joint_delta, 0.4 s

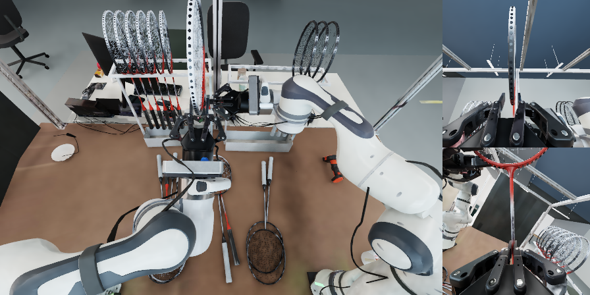R joints 30 11 4 -87 94 124 -134, 524 52 658, -1 100 -1, 83 2 56, 8. L joints -26 -16 -42 -116 121 103 -119, 366 53 793, 82 -2 57, -3 -100 1, 34. Camera 6 8 1116, 58 -2 -81, 1 -100 3

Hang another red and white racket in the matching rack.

R500499499498500501500496 L499514493513490493525466
